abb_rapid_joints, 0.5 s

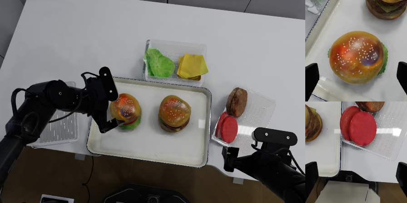R joints 24 63 -52 1 58 23, 230 -197 163, 39 15 -91, 3 -99 -15, 99. L joints -7 88 -61 -32 54 70, 319 157 107, 23 -42 -88, -88 -48 -1, 99. Camera 142 17 755, 30 5 -95, 15 -99 0
T_ROB_R: MoveAbsJ [24.3,62.7,-51.6,0.9,58.5,22.6], vmax, fine, tool0;
T_ROB_R: g_MoveTo 99.2;
T_ROB_L: MoveAbsJ [-7.4,87.6,-60.7,-32.2,53.6,70.0], vmax, fine, tool0;
T_ROB_L: g_MoveTo 99.2;

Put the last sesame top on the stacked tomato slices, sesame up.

T_ROB_R: g_MoveTo 99.8;
T_ROB_L: MoveAbsJ [-11.1,76.8,-62.8,-10.1,61.2,33.1], vmax, fine, tool0;
T_ROB_L: g_MoveTo 99.7;
